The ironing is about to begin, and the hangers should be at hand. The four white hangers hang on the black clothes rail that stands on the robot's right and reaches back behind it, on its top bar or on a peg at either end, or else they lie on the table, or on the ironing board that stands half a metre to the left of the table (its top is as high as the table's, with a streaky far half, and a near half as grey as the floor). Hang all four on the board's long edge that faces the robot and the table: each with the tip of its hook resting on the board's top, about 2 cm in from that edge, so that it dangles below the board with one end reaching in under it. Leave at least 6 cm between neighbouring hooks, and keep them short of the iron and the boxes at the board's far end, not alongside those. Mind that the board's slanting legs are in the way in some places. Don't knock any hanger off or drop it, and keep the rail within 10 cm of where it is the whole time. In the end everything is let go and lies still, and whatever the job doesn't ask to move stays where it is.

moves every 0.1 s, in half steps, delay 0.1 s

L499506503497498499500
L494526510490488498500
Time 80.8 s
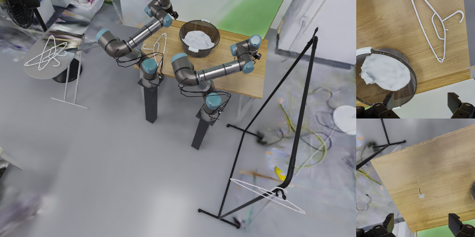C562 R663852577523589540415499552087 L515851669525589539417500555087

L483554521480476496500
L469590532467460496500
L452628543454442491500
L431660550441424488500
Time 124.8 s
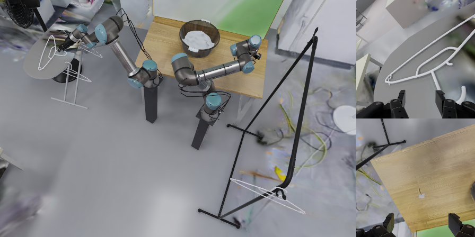C562 R663852577523589540415499552087 L281932636427566483527551582053

L496564524610470519500
L500548518593476514500
L501530513564484510500
L503516505538490506500
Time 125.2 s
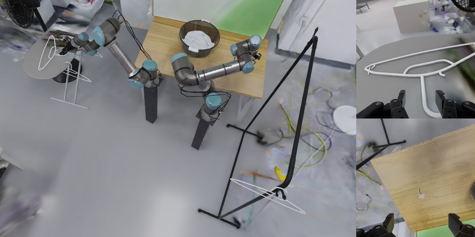C562 R663852577523589540415499552087 L280940639423564502514513598053

L502508504521494503500
L503504501510498502500
hold
hold
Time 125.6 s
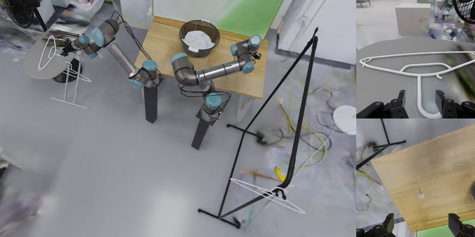C562 R663852577523589540415499552087 L280941639421561507510501599053

hold
hold
hold
hold
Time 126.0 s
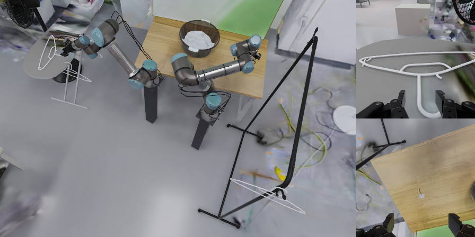C562 R663852577523589540415499552087 L280941639421561508510501599053

hold
L491510500
L485520501
L480526500
L477532502
L475534503
L475534503502500499500
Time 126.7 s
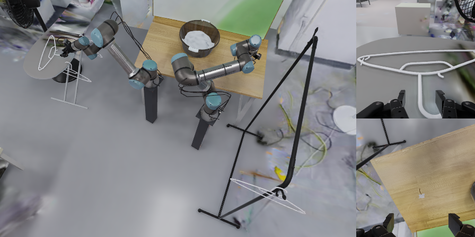C562 R663852577523589540415499552087 L278945639422562508510501599053

L479532503
L486528502
L492520502
L496516502
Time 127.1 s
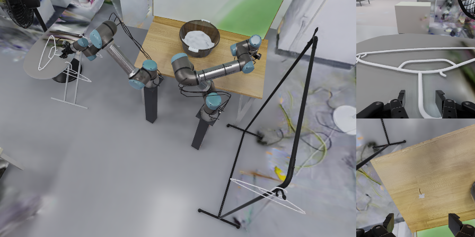C562 R663852577523589540415499552087 L276948639422562508511500599053

L496510502
L498504501
L498502501500500500460
L498500501500500500460
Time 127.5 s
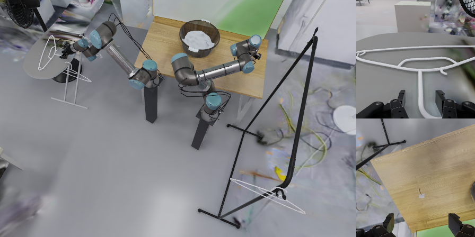C562 R663852577523589540415499552087 L276950639422562508511500599053

L498498501500500500460
hold
L498500501500500500460
L500500500500500500475
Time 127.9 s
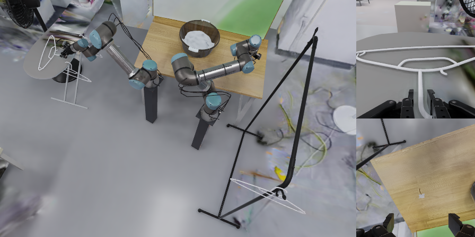C562 R663852577523589540415499552087 L276950639422562508511500599019

L500500500500500500486
L500500500500500500486
L500500500500500500492
L500500500500500500492
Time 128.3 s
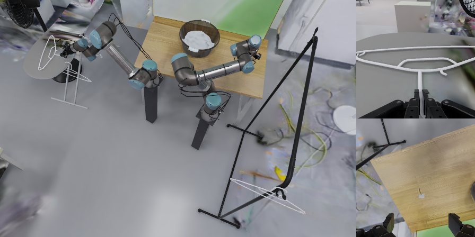C562 R663852577523589540415499552087 L275950640422562508511500599008

L500500500500500500492
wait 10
L500488500
L500476500501500497492
L502464499500500496492
L500454500501500493492
L502450499501500493492
L500448500500500491492
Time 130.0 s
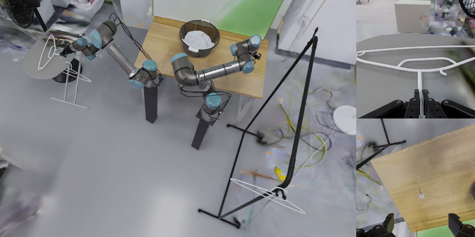C562 R663852577523589540415499552087 L276947639423563508511500599008

L500446500500500491492
L501446502500500491492
L501456502
L501468502
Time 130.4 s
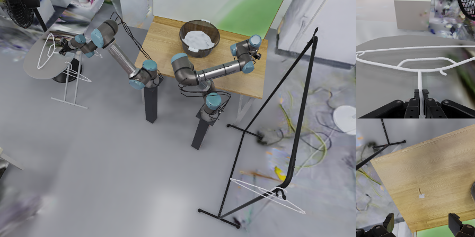C562 R663852577523589540415499552087 L276941639426566508511500599008

L500478500
L500486500
L498490501
L498492501
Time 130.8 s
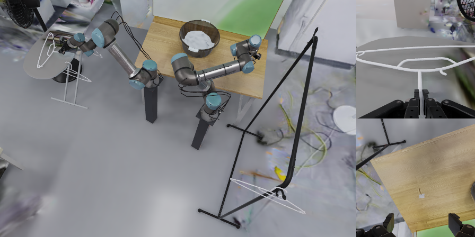C562 R663852577523589540415499552087 L276939639427568508511499599008

L498496501
hold
hold
hold
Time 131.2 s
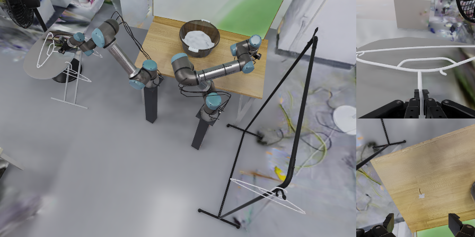C562 R663852577523589540415499552087 L276938640427567508511499599008

hold
L510496513502502499492
L536482549506502493492
L578462600514504482492
L634440654519506471492
L692420692524508458492
L667432658521506464492
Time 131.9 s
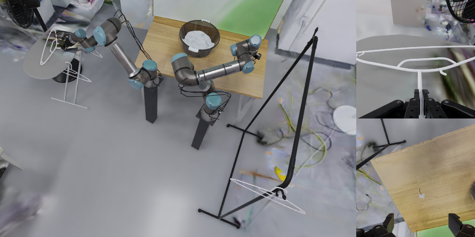C562 R663852577523589540415499552087 L283934650431571513512494599008

L710424664521504455492
L660446615513502467492
L707438621514502458492
L747432616511500453492
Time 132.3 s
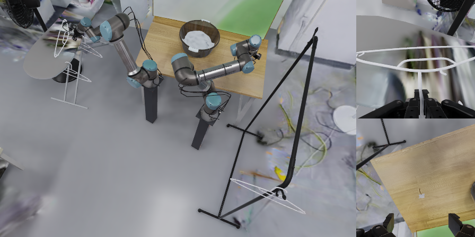C562 R663852577523589540415499552087 L306925670444580521512483598008

L706444591508500461492
L732442579506498457492
L733446558505496458492
L726452544502494462492
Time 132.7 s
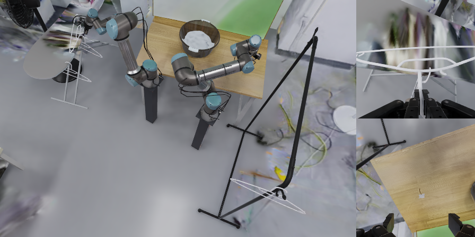C562 R663852577523589540415499552087 L332917682458588524508477597008

L688462529500494467492
L630476514501496478492
L578486505500498487492
L540494501499500494492
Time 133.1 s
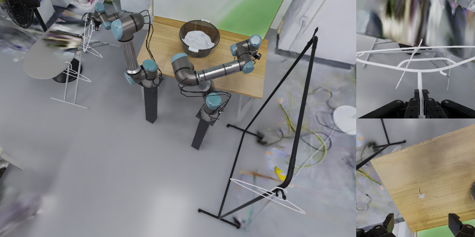C562 R663852577523589540415499552087 L355912686470592525503475597008

L520498500
L511502499
L506502499
L504502500
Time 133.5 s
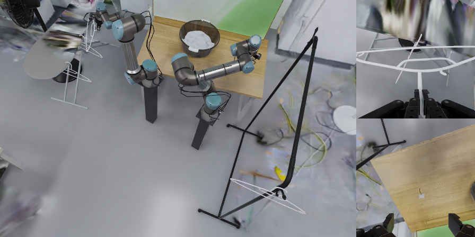C562 R663852577523589540415499552087 L358911687472593525502475597008

hold
hold
hold
hold
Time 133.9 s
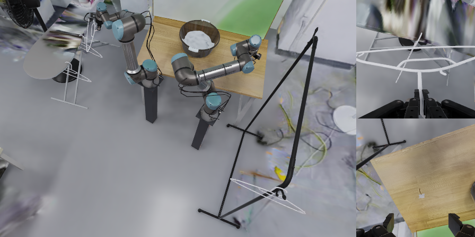C562 R663852577523589540415499552087 L359912687472593524503475597008

hold
L501520506502494490492
L513566523504480467492
L527628543505458436492
L543684559504436405492
L555714565502418386492
L558710561498414384492
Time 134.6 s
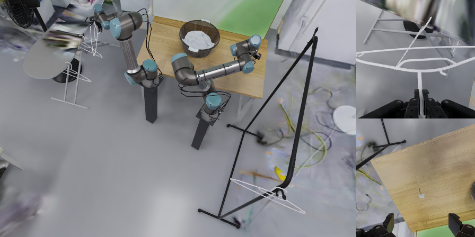C562 R663852577523589540415499552087 L361925691490597523483475595008

L549672548495424401492
L534618530495446429492
L520570519497466457492
L509536509498482477492
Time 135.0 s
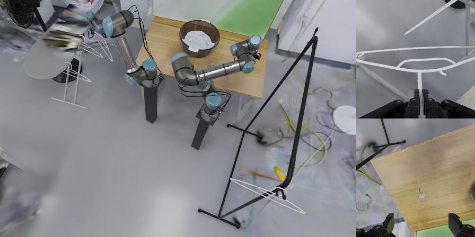C562 R663852577523589540415499552087 L367946697523594525447491584008

L504518505499492489492
L501508502499496494492
L501504502
hold
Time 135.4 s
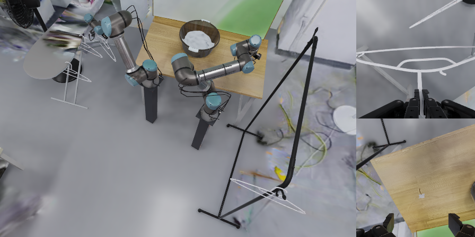C562 R663852577523589540415499552087 L368949698528592525442496581008

hold
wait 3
L488502508502496504492
L456508534507484506492
L412516568513466509492
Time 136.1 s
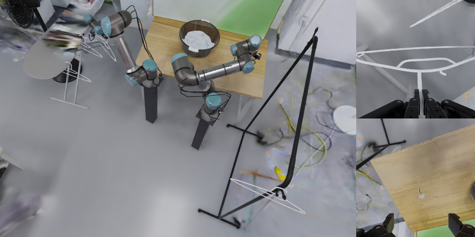C562 R663852577523589540415499552087 L368949698529592526441496581008

L362522602523446511492
L321526626532430512492
L295528636540418510492
L286526632547414507492
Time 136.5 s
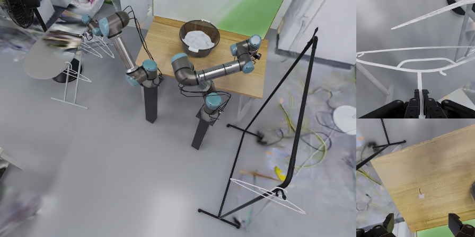C562 R663852577523589540415499552087 L354952709519591538427487567008

L296522616548418504492
L322516592547428500492
L367510565537446498492
L413506541526464499492
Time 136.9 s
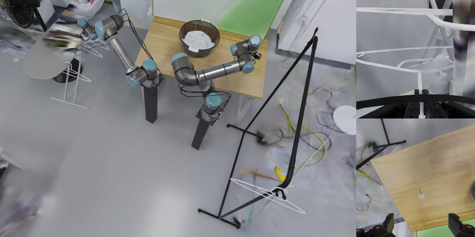C562 R663852577523589540415499552087 L329955724500582558410475535008

L450504521515480499492
L475502512508490498492
L489502505504494500492
L495500503
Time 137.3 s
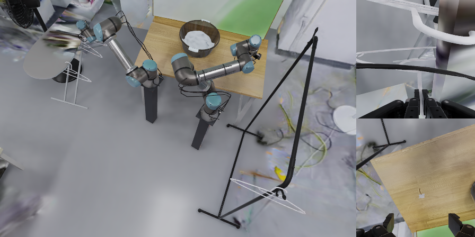C562 R663852577523589540415499552087 L321955728493577564406473522008

hold
hold
hold
hold
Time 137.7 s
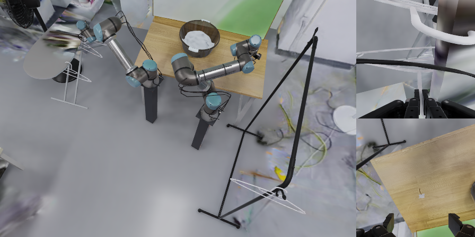C562 R663852577523589540415499552087 L320955728492576565406473521008

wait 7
L500506500
L500514500
L500514500
L500514500
L500510500
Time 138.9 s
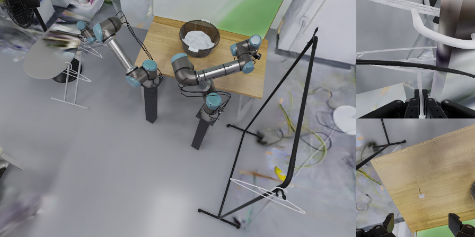C562 R663852577523589540415499552087 L321956727493576564406473521008

L500506500
L498502501500500500514
L498500501500500500512
L498498501500500500512
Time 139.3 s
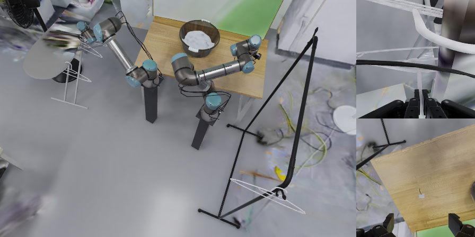C562 R663852577523589540415499552087 L321958727493576564406473521008

L500498500500500500512
L501488493500500500507
L502480486
L502472477
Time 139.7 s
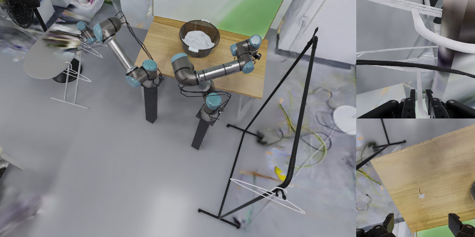C562 R663852577523589540415499552087 L321958727493576564406473521020

L502468477
L503464474
L505462473
L507460472
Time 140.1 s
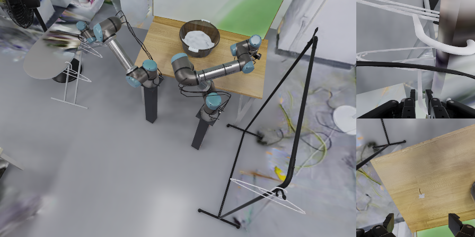C562 R663852577523589540415499552087 L321954724493576564406473521020

L506464475
L507462477500500500524
L506460480500500500524
L504466485500500500524
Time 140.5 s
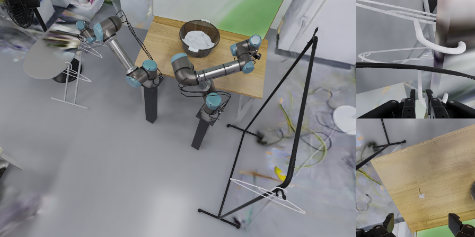C562 R663852577523589540415499552087 L322951722493576564406473521020

L502474490500500500524
L502484495500500500512
L501490497
L501492497
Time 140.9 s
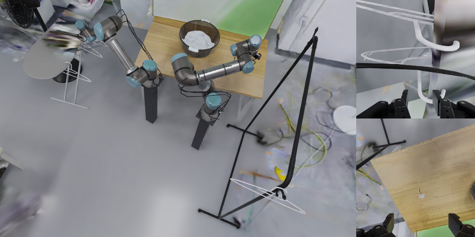C562 R663852577523589540415499552087 L322948721493576564406473521044

L501494497
L500494500
L500496500
hold
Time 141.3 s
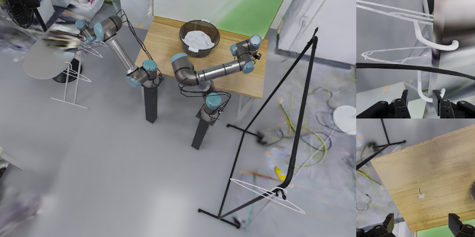C562 R663852577523589540415499552087 L322947720493576564406473521044

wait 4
R505500496500504500500
R515496484503512501500
R530492466504526503500
R550486441506544504500
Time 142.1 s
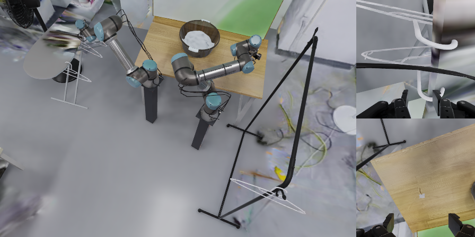C562 R664852576524589539416498555087 L322947720493576564406473521044

R566480416510564506500
R581476387514582507500
R590470358517600508500
R593466332521614508500
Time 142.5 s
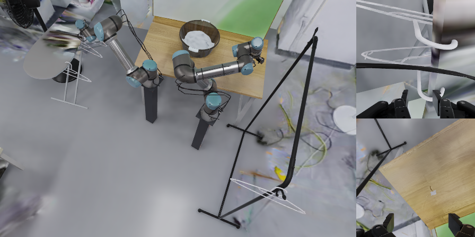C562 R673849565532588535435493575087 L322947720493576564406473521044

R591462309526628508500
R581458287529638506500
R569456271532648503500
R551454257535654499500
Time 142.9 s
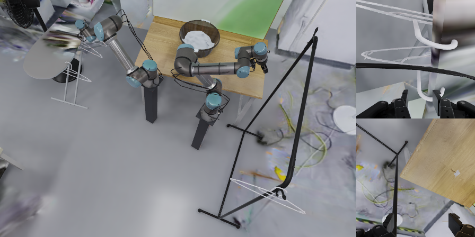C562 R683846545543586526476484596087 L322947720493576564406473521044

R530454249536658496500
R509454246538660491500
R486456250539660488500
R466456258537658485500
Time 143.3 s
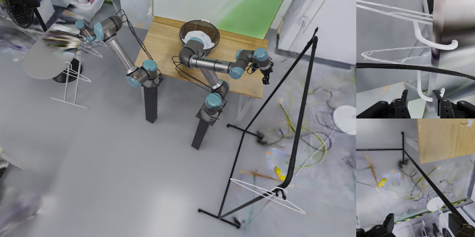C562 R688840515555584505538470587087 L322947720493576564406473521044

R449458270535654481500
R433460286534648478500
R421462305530640475500
R416466325526630475500
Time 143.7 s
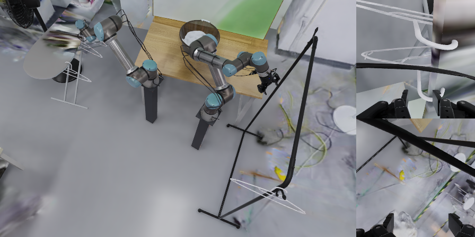C562 R683836487556581481579455542087 L322947720493576564406473521044

R414468350523618474500
R418472373518604476500
R425476396514588478500
R437482422511570481500
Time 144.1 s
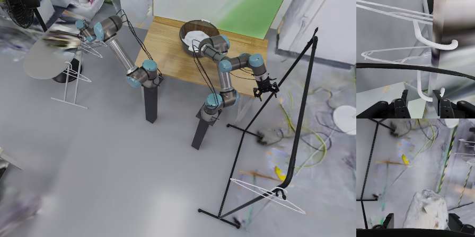C562 R673832468549578462583445494087 L322947720493576564406473521044

R454486444507550486500
R469490466505532491500
R483494482502518495500
R491496491501510497500
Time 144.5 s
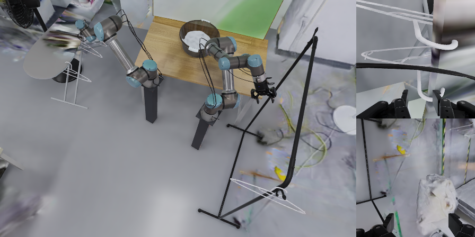C562 R667830460544577453576440473087 L322947720493576564406473521044

R496498495
hold
hold
hold
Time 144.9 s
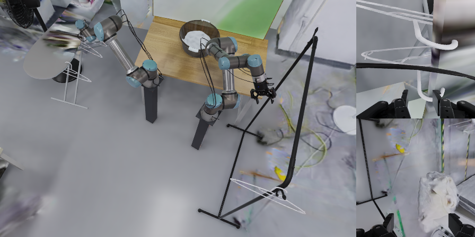C562 R666830459543577452574440471087 L322947720493576564406473521044

hold
R498496492499502498500
R497488466498510496500
R495476427498520490500
R489462379498534486500
R479448329494548478500
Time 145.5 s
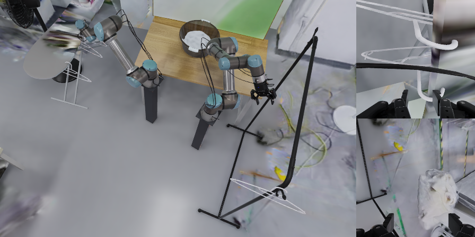C562 R666829456543575450572438468087 L322947720493576564406473521044

R466436282494562472500
R450430243492572464500
R456444293493558470500
R442444273490564465500
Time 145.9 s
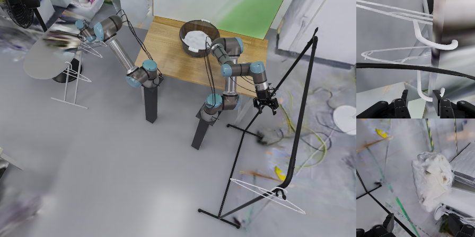C562 R662821432537570439556430455087 L322947720493576564406473521044

R424446255488568459500
R436458303489554468500
R416458279486562460500
R396462264483566455500
